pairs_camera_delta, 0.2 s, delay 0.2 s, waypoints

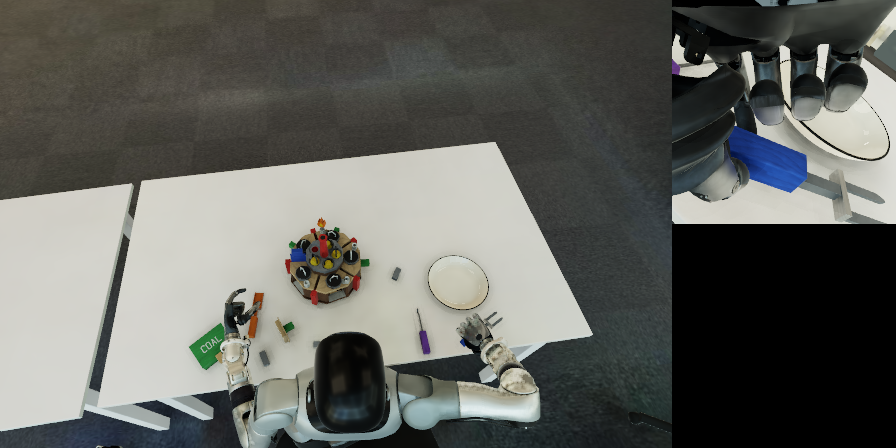R 372 315 1070, 31 37 87, 55 68 -49, 17, tips -11 -81 134, -12 -111 133, 2 -82 86, 16 -84 82, 28 -86 76. L -238 208 1076, 67 -69 27, -72 -53 44, 49, tips 13 66 138, 10 129 135, 17 82 84, 30 83 78, 44 87 71. Camera 1121, -2 -56 -83

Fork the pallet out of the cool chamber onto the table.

R: position x=-44 y=-9 z=-10 rotation rx=+0.0 ry=-10.6 rz=-15.3 grip=-17 index index_x=+0 index_y=+0 index_z=+0 | L: position x=-1 y=+0 z=+0 rotation rx=-0.3 ry=-0.5 rz=+0.2 grip=-1 thumb thumb_x=+0 thumb_y=-1 thumb_z=+0 index index_x=+0 index_y=+1 index_z=+0
